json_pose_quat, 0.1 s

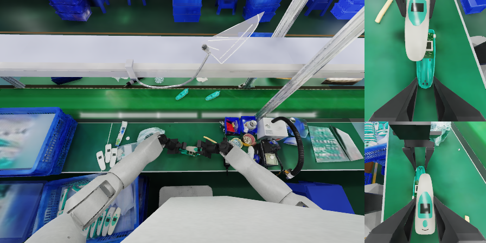R 392 -62 64, 15 69 -71, 98 -21 1, 37. L 400 53 19, -11 -56 -82, -98 19 1, 32. Base. Camera 159 59 963, 44 -2 -90, -2 -100 2
{"right": {"position": [0.392, -0.062, 0.064], "rotation": [0.237, -0.717, -0.583, -0.299], "gripper": 0.037}, "left": {"position": [0.400, 0.053, 0.019], "rotation": [0.235, 0.609, -0.733, 0.190], "gripper": 0.032}, "base": [0.000, 0.000, 0.000]}

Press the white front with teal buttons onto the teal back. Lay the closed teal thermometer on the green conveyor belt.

{"right": {"position": [0.383, -0.054, 0.061], "rotation": [0.241, -0.716, -0.584, -0.297], "gripper": 0.027}, "left": {"gripper": 0.029}}
